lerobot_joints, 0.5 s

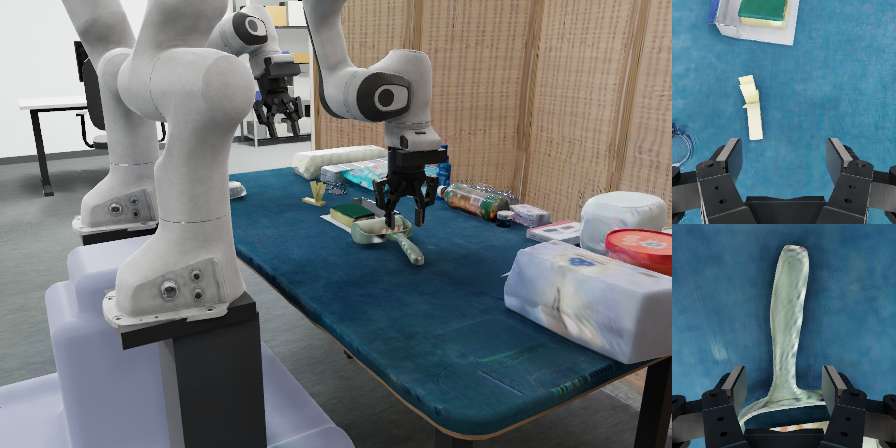R joints 20 11 -13 -149 7 159 57, 438 -208 64, 0 0 -100, -98 20 0, 52. L joints -7 -18 19 -157 -25 137 67, 384 261 190, 7 -37 -93, -99 -14 -1, 58. Camera -219 -1110 411, 46 84 -30, 87 -48 -1
{"right_j1.pos": 19.6, "right_j2.pos": 10.9, "right_j3.pos": -12.7, "right_j4.pos": -148.6, "right_j5.pos": 6.7, "right_j6.pos": 158.9, "right_j7.pos": 57.4, "right_grip.pos": 61, "left_j1.pos": -7.5, "left_j2.pos": -17.6, "left_j3.pos": 19.4, "left_j4.pos": -156.8, "left_j5.pos": -24.7, "left_j6.pos": 137.0, "left_j7.pos": 66.7, "left_grip.pos": 68}

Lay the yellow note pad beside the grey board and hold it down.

{"right_j1.pos": 19.7, "right_j2.pos": -0.2, "right_j3.pos": -11.3, "right_j4.pos": -155.0, "right_j5.pos": 16.3, "right_j6.pos": 156.6, "right_j7.pos": 24.2, "right_grip.pos": 73, "left_j1.pos": -12.8, "left_j2.pos": 14.3, "left_j3.pos": 27.2, "left_j4.pos": -144.9, "left_j5.pos": -69.0, "left_j6.pos": 131.3, "left_j7.pos": 104.5, "left_grip.pos": 42}
